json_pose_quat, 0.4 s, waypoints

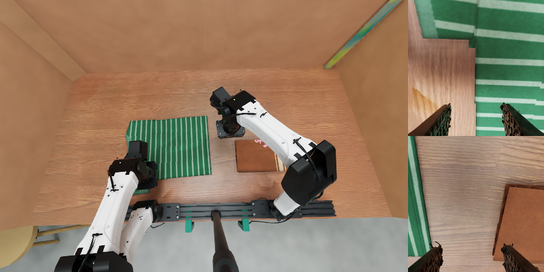R 298 -65 127, -1 -1 -100, 8 -100 1, 40. L 139 258 72, -2 0 -100, 100 8 -2, 41. Camera 67 35 782, 34 0 -94, -3 -100 -2
{"right": {"position": [0.298, -0.065, 0.127], "rotation": [0.004, 0.999, 0.039, -0.008], "gripper": 0.040}, "left": {"position": [0.139, 0.258, 0.072], "rotation": [0.004, -0.680, -0.733, 0.007], "gripper": 0.041}}

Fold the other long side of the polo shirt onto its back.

{"right": {"position": [0.298, -0.065, 0.128], "gripper": 0.041}, "left": {"position": [0.141, 0.260, 0.018], "rotation": [0.004, -0.685, -0.728, 0.005], "gripper": 0.042}}
